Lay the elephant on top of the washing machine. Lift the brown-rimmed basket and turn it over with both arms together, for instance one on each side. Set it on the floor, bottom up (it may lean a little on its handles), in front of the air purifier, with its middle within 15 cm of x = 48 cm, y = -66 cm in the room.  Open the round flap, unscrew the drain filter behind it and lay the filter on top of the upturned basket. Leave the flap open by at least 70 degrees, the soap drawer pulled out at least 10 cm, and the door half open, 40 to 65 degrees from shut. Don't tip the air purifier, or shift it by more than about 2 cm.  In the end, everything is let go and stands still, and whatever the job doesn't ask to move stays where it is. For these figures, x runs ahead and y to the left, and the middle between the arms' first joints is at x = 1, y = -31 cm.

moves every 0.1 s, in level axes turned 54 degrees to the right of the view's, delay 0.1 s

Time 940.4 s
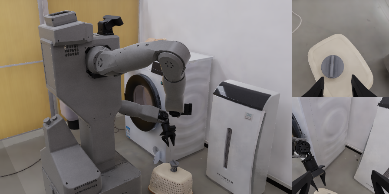C562 R593622317446532578581497558085e673523222 L563702323570568478474495404038e461642250

R488505501500497499500 L467497491503493504507
R480502505502495500500 L460494487504492504500
R486500504502496501500 L468498493503493503500
R481501506502495501500 L458490492504490501500
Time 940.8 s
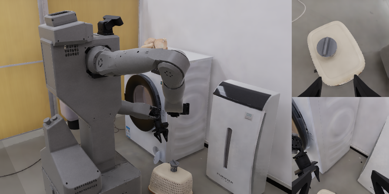C562 R586623318441531574577495563085e674532220 L549700318568572487484497401044e447644241

R488506501500497500500 L468497493502492501500
R480504504501496500500 L460490488503491501500
R486504502501497500500 L471498490501493502500
R482502504501496501500 L463489490503490499505
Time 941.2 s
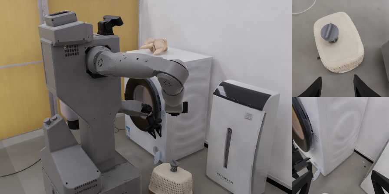C562 R579624319437530571573493568085e675542218 L535697316567574498496501400044e435645230

R487504502500496500500 L470496492501492500505
R483503505502496500500 L462488490502489499500
R486502504502496500500 L469496489501492500500
R481502505501496501500 L464490488502490499500
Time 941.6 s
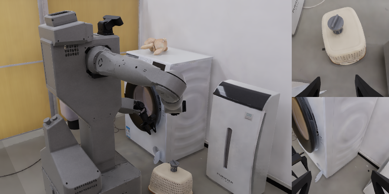C562 R573625320432530567569492572085e675553216 L523693315568573510509504401048e426644219

R484501504501496500500 L471495488501492500500
R482498508503496501500 L465488490502490499500
R485500506502496500500 L472493489501492499500
R481500508502496500500 L465489491502490498500
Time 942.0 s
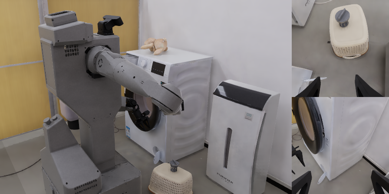C562 R567626321428529563563491577085e673567213 L510689312567572520522507403048e419641207

R484500505502496500500 L472493489501492499500
R479500508502496501500 L465491488502490499500
R485501505501497500500 L472493488501492499500
R480499508502496501500 L465489489502489499500
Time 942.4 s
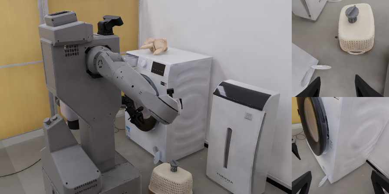C562 R560627322424529559558489580085e669579212 L497685309565570531535509407048e414638196

R486499505502496500500 L472492489501491499500
R481499508502496500500 L466488489502490498500
R486499505501497500500 L472492489501492498500
R480499508502496500500 L465490488502490499500
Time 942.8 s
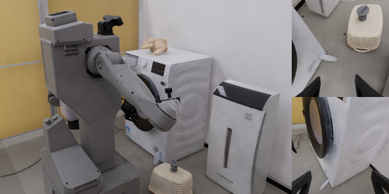C562 R553628324421528555553487584085e665589214 L484681307561568542548510413048e411634184

R486500505501497500500 L474492489501492499500
R480500508501496500500e484527508 L466487490502490498500
R486500505501497500500e488520505 L474491490502492498500
R480500508501496500500 L465487490503489498500
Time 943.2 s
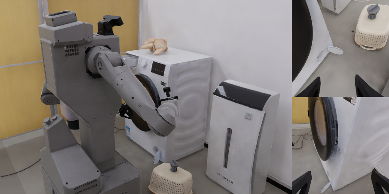C562 R546628325418528550548486586085e661597216 L470677304555566551560511420048e410629172

R485500504501497500500 L476492489501492498500
R481499509502497499500 L463487488502488498500
R473500509502495499500 L452484484503484497500
R466501510501494499500 L436476486505480497500
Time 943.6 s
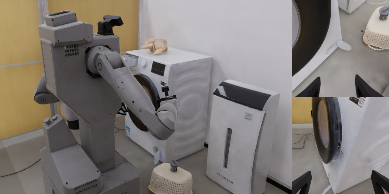C562 R539630327416529546543484589085e656604220 L456671301548563561571512431048e412624161

R464497511500495500500 L439482479503481496500
R466498511500495499500 L443483479503481495500
R466499511500495499500 L442481482503481496500
R466500511499496499500e471523522 L440480484504481497500
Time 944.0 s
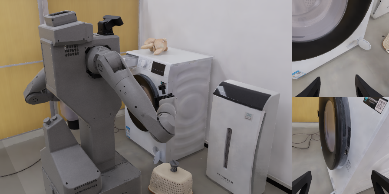C562 R526631329413531539536484592085e647614228 L429663294532557575588511454048e422619146

R465500511498497498500e470522522 L440479485504481497500e542506486
R464500510498498498500 L440479485504480496500e545512494
R464500509497499498500 L439478485505479495500
R466500510496500498500 L438478486505480496500
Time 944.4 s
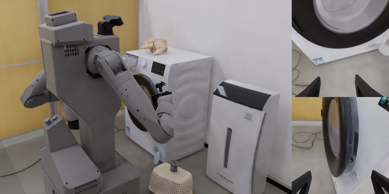C562 R513633333413535534532487594085e636622237 L404655288512552584597510480048e435620141

R466500510495501497500 L439479487504481497500e529519514
R465500510494502496500 L437479487504481497500e528524521
R464499510494503496500 L439479488505480496500
R464499510494503497500 L441481489505481496500
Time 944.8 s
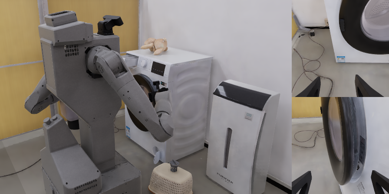C562 R500634336416543533533493594085e625627245 L378645282490547588600506508048e445627145

R468500508495502497500 L446481490504483498500
R472500506496502497500 L451484490503485498500
R480499505497501498500 L468488495503490498500e500512519
R486499504498501499500 L478492498503493499500e500510516
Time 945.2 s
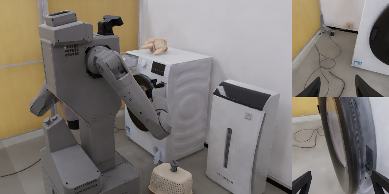C562 R489635338419549532536498593085e614631252 L357638277472544585595502530048e446632152

R494500503 L489496500502497499500
R498501502 L496499500
L498499500
L498499499
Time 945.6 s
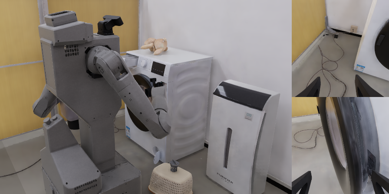C562 R486635339420550532537499593085e610632254 L353637277469542585594500534048e446634156

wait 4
R493496507500502500500
R487491514500504500500
R480492513500504501500
R478497508
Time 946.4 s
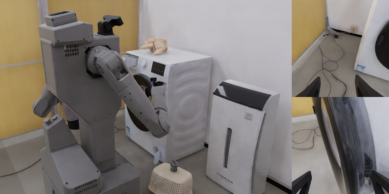C562 R483634343421551535540499591085e607632255 L353637277469542585594500534048e446634156

R481506504500502501500e486501507
R483510503e489500507
R486508495
R488505486501498501500
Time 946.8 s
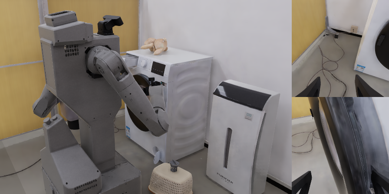C562 R476637344422551537543500590085e602633257 L353637277469542585594500534048e446634156

R493503470501494503500
R496504457500492504500
R494503441499488505500
R495505437499487505500e525499481
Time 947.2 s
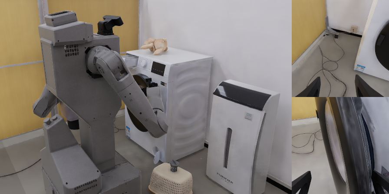C562 R475637336419547536539497592086e604634254 L353637277469542585594500534048e446634156

R493505437499486505500
R492505437498486504500
R490505439498487504500
R488506439498487504500
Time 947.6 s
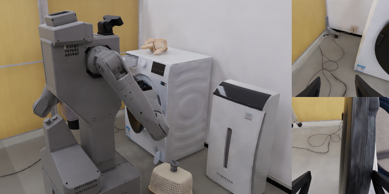C562 R473637315412542523524497597086e612633249 L353637277469542585594500534048e446634156

R485505441498486505500
R484504443499487505500
R483505448499488504500e495508484
R482503451499488504500e491509486
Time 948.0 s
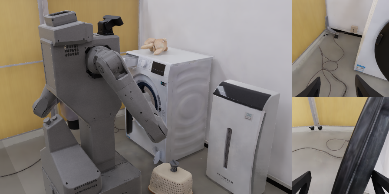C562 R466638294407536506506499600086e613634244 L353637277469542585594500534048e446634156

R477500453499489505500
R474500452499488505500
R475499458499489504500
R477498466499490504500
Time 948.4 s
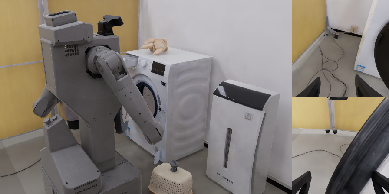C562 R458638275405531491490499600086e609637241 L353637277469542585594500534048e446634156

R478498474499492504500
R479499475499493503500
R496497490500496502500
R513495505
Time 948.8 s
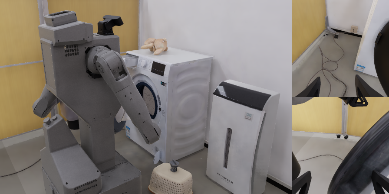C562 R450638264406527480479501598086e604639241 L353637277469542585594500534048e446634156

R533494520
R545494526501503499500
R555492522501508497500e545485482
R557492515500511497500e548484470
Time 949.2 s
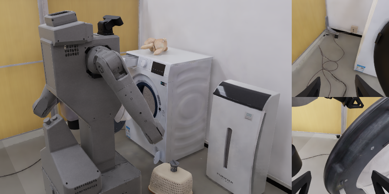C562 R461635272405527483482499598086e612636241 L353637277469542585594500534048e446634156

R539498502499507498500
R534502496498506497500
R537495505499509497500
R535490505500508499500
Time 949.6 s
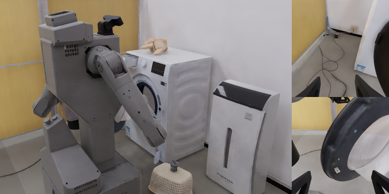C562 R477632276405529494494500600086e626631233 L353637277469542585594500534048e446634156

R529500502500506498500
R514503499499503498500
R504500496
R500498498
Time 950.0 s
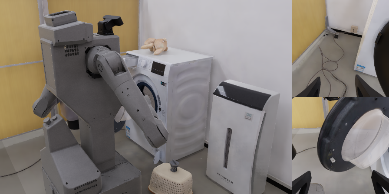C562 R486631277405532502502500600086e634626228 L353637277469542585594500534048e446634156

hold
hold
hold
hold
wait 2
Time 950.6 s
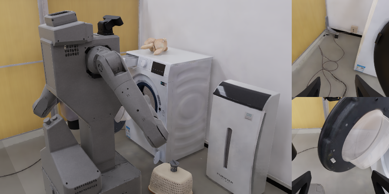C562 R486631277405532501501500600086e634626228 L353637277469542585594500534048e446634156

hold
hold
hold
hold
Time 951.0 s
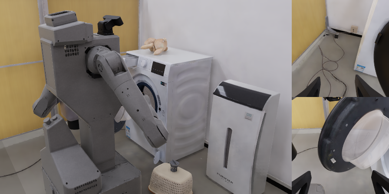C562 R486631277405532501501500600086e634626228 L353637277469542585594500534048e446634156

hold
hold
hold
hold
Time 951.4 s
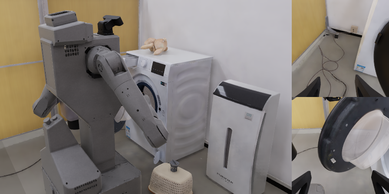C562 R486631277405532501501500600086e634626228 L353637277469542585594500534048e446634156

hold
hold
hold
hold
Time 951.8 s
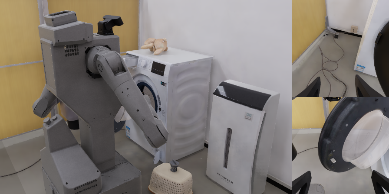C562 R486631277405532501501500600086e634626228 L353637277469542585594500534048e446634156

done
